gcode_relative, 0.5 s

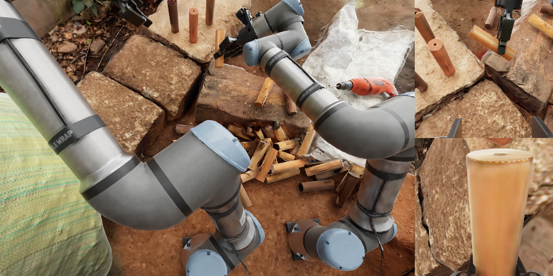R 740 63 206, -7 74 -67, 21 -64 -74, 35. L 699 309 457, 17 -52 -84, -95 -30 0, 67. Camera 190 234 924, 29 -11 -95, -12 -99 7

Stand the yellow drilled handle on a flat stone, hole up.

T1 G91 G1 X-8.5 Y139.2 Z4.1 A3.6 B-34.7 C21.8 S0.1
T2 G91 G1 X0.0 Y0.0 Z0.0 A0.0 B0.0 C0.0 S67.2
